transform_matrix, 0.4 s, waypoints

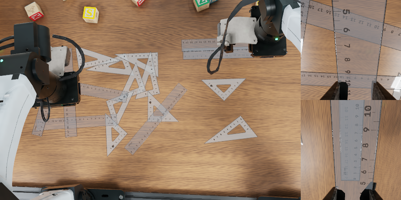R 372 -145 79, 2 3 -100, 100 3 2, 27. L 244 280 82, -2 0 -100, 12 -99 0, 27. Camera 139 2 851, 13 11 -99, 3 -99 -11
right matrix: -0.031 0.999 0.021 0.372 0.999 0.031 0.029 -0.145 0.028 0.022 -0.999 0.079; gripper: 0.027
left matrix: 0.992 0.123 -0.017 0.244 0.123 -0.992 -0.002 0.280 -0.017 0.000 -1.000 0.082; gripper: 0.027

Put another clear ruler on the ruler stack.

right matrix: -0.029 0.999 0.024 0.372 0.999 0.028 0.030 -0.145 0.029 0.025 -0.999 0.076; gripper: 0.025
left matrix: 0.992 0.123 -0.006 0.247 0.123 -0.992 -0.001 0.280 -0.006 0.000 -1.000 0.086; gripper: 0.024
